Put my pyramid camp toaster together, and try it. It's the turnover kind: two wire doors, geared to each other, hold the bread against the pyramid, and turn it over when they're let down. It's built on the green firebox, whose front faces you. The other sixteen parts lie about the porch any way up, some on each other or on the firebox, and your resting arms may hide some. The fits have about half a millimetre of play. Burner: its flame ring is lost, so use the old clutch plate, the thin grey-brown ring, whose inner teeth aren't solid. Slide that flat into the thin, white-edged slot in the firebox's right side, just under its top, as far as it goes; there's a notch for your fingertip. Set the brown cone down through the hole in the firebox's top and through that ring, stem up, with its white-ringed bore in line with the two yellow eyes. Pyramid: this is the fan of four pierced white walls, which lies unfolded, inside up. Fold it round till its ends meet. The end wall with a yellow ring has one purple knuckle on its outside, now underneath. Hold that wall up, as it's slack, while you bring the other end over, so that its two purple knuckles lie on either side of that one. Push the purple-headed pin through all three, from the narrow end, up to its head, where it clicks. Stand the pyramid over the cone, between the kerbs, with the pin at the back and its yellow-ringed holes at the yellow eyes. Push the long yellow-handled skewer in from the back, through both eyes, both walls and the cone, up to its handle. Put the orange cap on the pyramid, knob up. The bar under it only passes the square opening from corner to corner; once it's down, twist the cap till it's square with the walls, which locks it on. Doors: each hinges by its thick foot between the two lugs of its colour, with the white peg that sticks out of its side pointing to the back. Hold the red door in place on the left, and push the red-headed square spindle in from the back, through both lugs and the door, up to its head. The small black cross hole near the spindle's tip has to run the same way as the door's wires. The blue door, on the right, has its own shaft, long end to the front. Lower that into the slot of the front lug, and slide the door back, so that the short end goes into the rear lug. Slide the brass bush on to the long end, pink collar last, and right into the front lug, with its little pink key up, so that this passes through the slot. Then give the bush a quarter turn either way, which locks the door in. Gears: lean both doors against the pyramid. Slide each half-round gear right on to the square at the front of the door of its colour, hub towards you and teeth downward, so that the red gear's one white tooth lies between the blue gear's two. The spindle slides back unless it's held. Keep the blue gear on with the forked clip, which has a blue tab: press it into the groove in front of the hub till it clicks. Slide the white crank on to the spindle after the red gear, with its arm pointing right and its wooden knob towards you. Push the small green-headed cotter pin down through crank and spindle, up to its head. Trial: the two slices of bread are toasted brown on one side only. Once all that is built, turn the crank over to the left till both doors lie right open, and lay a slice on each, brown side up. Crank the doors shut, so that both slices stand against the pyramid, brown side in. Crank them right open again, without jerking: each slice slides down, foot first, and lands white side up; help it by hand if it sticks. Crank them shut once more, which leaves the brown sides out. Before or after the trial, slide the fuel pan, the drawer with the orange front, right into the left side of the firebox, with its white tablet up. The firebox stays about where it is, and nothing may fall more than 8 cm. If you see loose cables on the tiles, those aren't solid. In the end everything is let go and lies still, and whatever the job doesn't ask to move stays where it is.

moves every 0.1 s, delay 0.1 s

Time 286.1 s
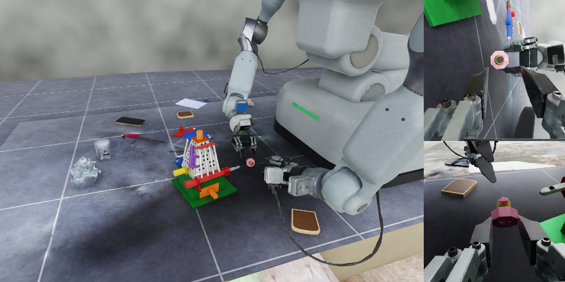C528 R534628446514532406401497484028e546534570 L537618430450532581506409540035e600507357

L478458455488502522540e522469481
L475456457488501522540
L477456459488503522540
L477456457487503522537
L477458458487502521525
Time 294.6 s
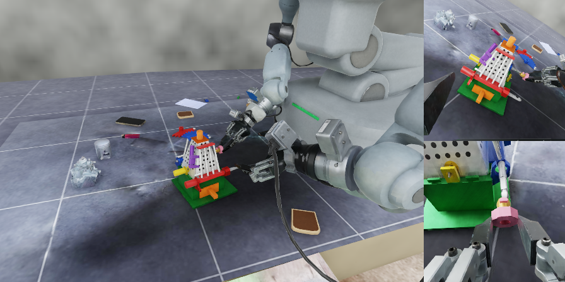C528 R508627466433561458447500585028e577537575 L519580389436527572559457569101e616484347

R502500502
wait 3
R499500501
R499501500500501501490
R496501499
R495501497
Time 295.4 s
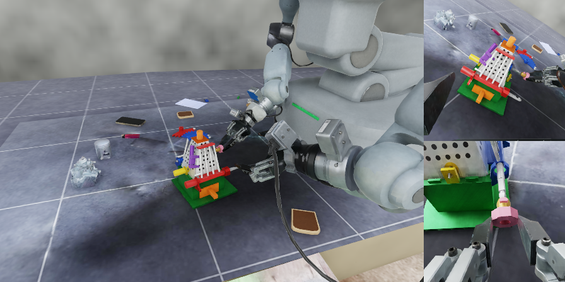C528 R508627466432560458447500585028e578537575 L519580389436527572559457569101e616484347

R493501497
R494501497
R494501498
R494500497
R493499497
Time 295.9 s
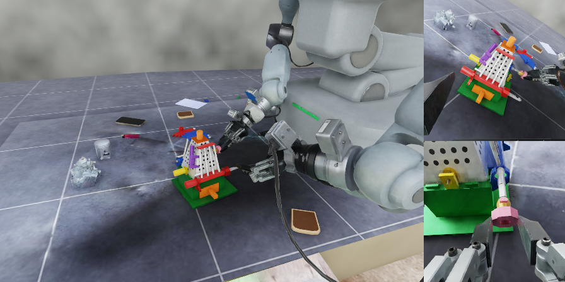C528 R505627465432560458447500585028e577538574 L519580389436527572559457569101e616484347

R493499496
R493499496
R494499497
R493499497
R492498496
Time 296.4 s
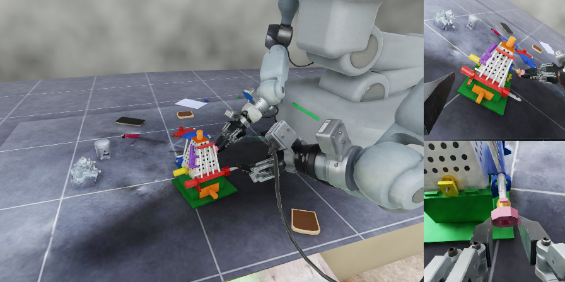C528 R503626463433561458447500585028e575539573 L519580389436527572559457569101e616484347

R491497496
R490497496
R489497496501500499490
R489496495
R490495495
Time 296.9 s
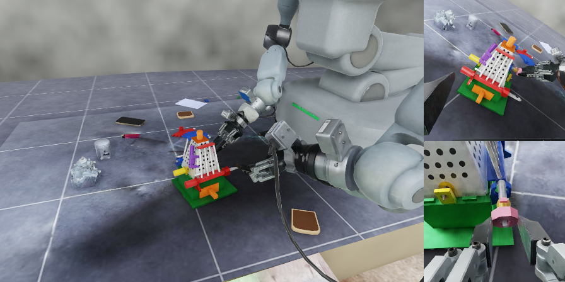C528 R500626462434562459447499585028e574539571 L519580389436527572559457569101e616484347

R493497496
R492497496
R491497496
R489498496
R489498495
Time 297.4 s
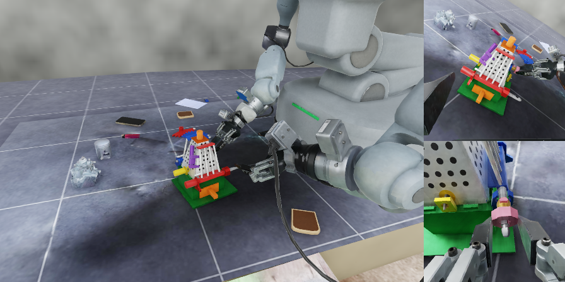C528 R498626460434563459447500585028e572540570 L519580389436527572559457569101e616484347

R489498495
R489498496
R489498496
R492498497
R495498499
